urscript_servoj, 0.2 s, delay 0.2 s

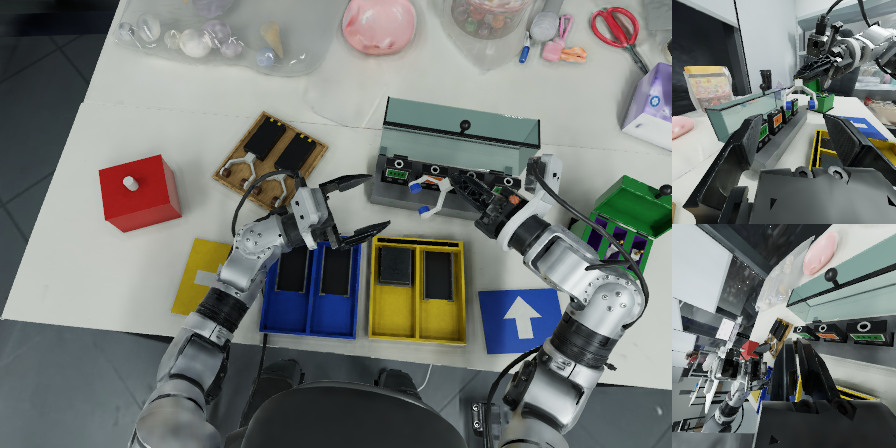R joints -43 -26 -23 5 91 78 -18, 375 -107 158, 68 66 -32, 26 -62 -74, 4. L joints -30 22 -18 20 -29 -14 -45, 343 1 121, 45 -88 14, -89 -46 -5, 67. Camera 94 17 692, 34 5 -94, 15 -99 0
servoj([-0.7467, -0.4586, -0.3938, 0.0957, 1.5923, 1.3561, -0.3187]) # right
rq_move(243) # right
servoj([-0.5232, 0.3789, -0.3073, 0.3534, -0.5095, -0.2454, -0.7914]) # left
rq_move(54) # left

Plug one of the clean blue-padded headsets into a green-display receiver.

servoj([-0.7642, -0.4687, -0.2875, 0.1561, 1.5893, 1.2736, -0.1971]) # right
rq_move(255) # right
rq_move(52) # left
